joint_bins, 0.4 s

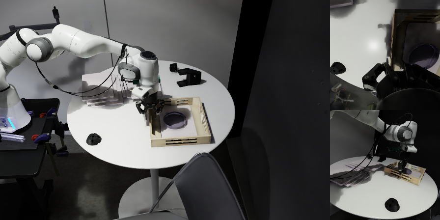R joints 1 52 -20 -60 17 109 68, 759 -138 59, 0 0 -100, 99 10 0, 44. Camera 828 -1202 1006, 0 76 -65, 100 0 0

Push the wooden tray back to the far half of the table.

130 107 127 117 123 119 128 127
